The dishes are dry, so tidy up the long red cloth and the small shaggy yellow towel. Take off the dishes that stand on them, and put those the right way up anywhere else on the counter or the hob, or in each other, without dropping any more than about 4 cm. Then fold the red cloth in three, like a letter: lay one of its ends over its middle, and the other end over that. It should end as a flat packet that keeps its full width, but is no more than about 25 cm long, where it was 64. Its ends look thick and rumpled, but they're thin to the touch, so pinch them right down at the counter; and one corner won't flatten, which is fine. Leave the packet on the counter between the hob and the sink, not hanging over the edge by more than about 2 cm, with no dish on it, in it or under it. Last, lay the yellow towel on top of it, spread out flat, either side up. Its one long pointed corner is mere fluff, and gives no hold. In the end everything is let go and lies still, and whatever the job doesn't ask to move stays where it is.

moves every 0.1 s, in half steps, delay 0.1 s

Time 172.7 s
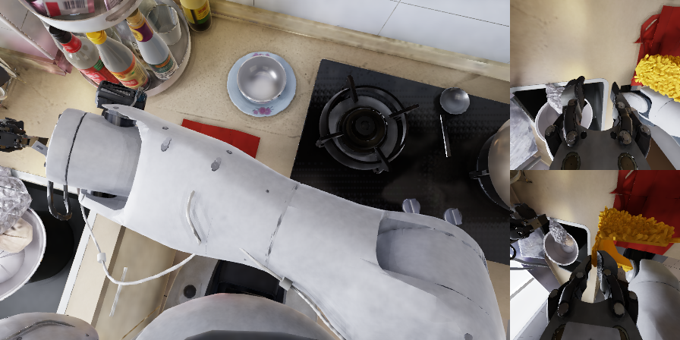C581 R440646275464593510592537485009e534572237 L391664293524596514595480477045e391553225

hold
hold
hold
hold
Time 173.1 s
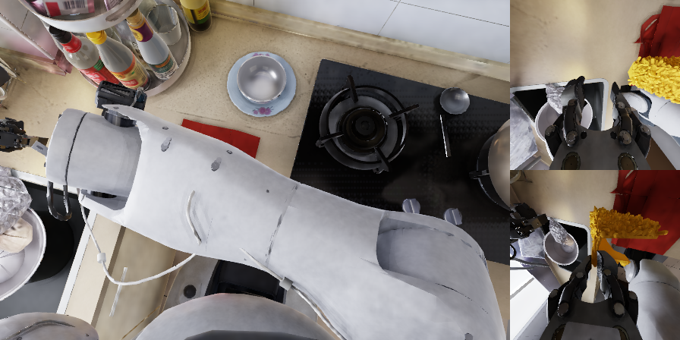C581 R440646274464593510592537485009e534572237 L391664293524596514595480477045e391553225

hold
hold
hold
hold
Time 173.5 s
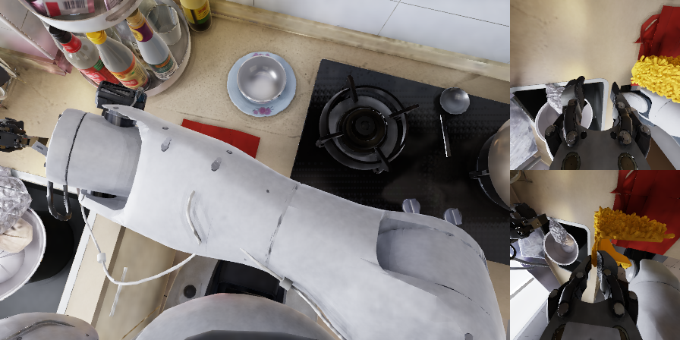C581 R440646274464593510592537485009e534572237 L391664293524596514595480477045e391553225

hold
hold
hold
hold
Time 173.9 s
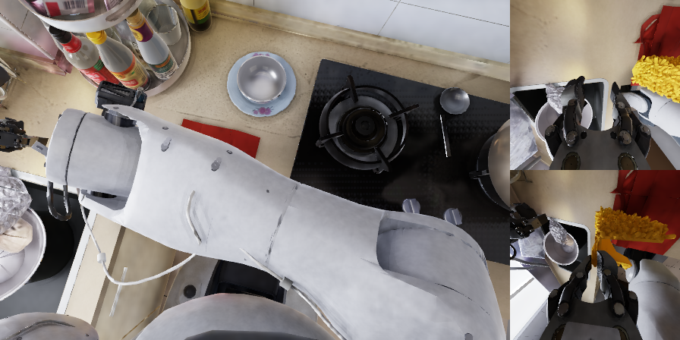C581 R440646274464593510592537485009e534572237 L391664293524596514595480477045e391553225

hold
hold
hold
hold
